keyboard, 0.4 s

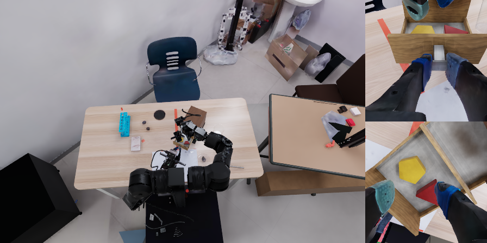R -7 1187 508, -12 99 11, 90 6 43, 40. L -29 1209 446, 43 21 88, 90 0 -44, 12. Camera 1346, 0 89 46, 100 1 0

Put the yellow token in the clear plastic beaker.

R> a5 f3 w4 e1 L> x12
